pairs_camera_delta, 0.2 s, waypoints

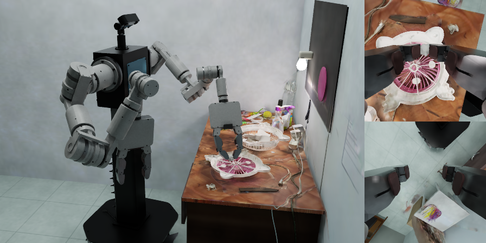R -213 244 1571, -8 91 40, 89 -11 44, 101. L 236 183 1773, 11 98 -16, -99 9 -8, 21. Camera 862, 0 -94 -34

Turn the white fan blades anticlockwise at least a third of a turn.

L: position x=-66 y=+18 z=-30 rotation rx=-2.6 ry=+3.5 rz=+3.0 grip=-1
